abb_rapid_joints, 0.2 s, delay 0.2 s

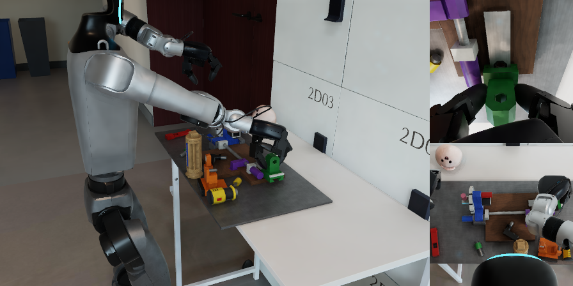R joints -65 -19 88 31 -6 73 2, 384 -125 52, 1 -25 -97, 100 0 1, 27, tips -15 68 127, -16 103 125, -50 44 59. L joints -98 89 -110 -30 -20 41 15, 322 214 199, 16 -5 -99, 95 -25 16, 35, tips 10 61 124, 12 104 130, 46 41 54. Camera -90 -920 514, 34 85 -40, 93 -37 1
T_ROB_R: MoveAbsJ [-65.2,-19.2,87.7,31.1,-6.2,73.0,2.3], vmax, fine, tool0;
T_ROB_R: g_MoveTo 26.6;
T_ROB_R: Set_thumb [-15.2,67.7,127.0];
T_ROB_R: Set_index [-15.8,103.4,124.7];
T_ROB_R: Set_middle [-50.2,43.9,58.5];
T_ROB_L: MoveAbsJ [-98.1,88.9,-109.7,-30.2,-20.4,41.0,15.3], vmax, fine, tool0;
T_ROB_L: g_MoveTo 34.9;
T_ROB_L: Set_thumb [10.3,61.2,124.2];
T_ROB_L: Set_index [11.9,104.0,130.3];
T_ROB_L: Set_middle [46.0,40.5,54.2];

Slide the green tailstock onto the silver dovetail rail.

T_ROB_R: MoveAbsJ [-65.4,-22.0,90.7,26.5,-7.1,71.4,1.5], vmax, fine, tool0;
T_ROB_R: g_MoveTo 0.0;
T_ROB_R: Set_thumb [-15.1,68.2,126.8];
T_ROB_R: Set_index [-15.9,103.8,124.7];
T_ROB_R: Set_middle [-50.2,43.9,58.4];
T_ROB_L: g_MoveTo 40.0;
T_ROB_L: Set_index [11.9,103.8,130.3];
T_ROB_L: Set_middle [46.0,40.5,54.1];
